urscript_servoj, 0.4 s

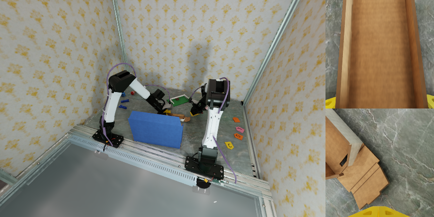R joints 7 119 86 -60 -26 -41, 362 -185 51, -11 43 -90, 72 -58 -37, 0. L joints -29 118 62 -2 34 40, 327 -10 14, 8 -71 -70, -99 -13 2, 53. Camera -395 -209 710, 73 25 -64, 32 -95 0
servoj([0.1189, 2.0790, 1.5027, -1.0470, -0.4507, -0.7211]) # right
rq_move(255) # right
servoj([-0.5074, 2.0649, 1.0855, -0.0296, 0.5881, 0.6949]) # left
rq_move(111) # left

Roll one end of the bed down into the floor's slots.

servoj([0.0023, 2.0799, 1.3958, -0.9995, -0.6498, -0.1845]) # right
servoj([-0.5142, 2.0709, 1.0961, -0.0241, 0.5727, 0.6945]) # left
rq_move(140) # left
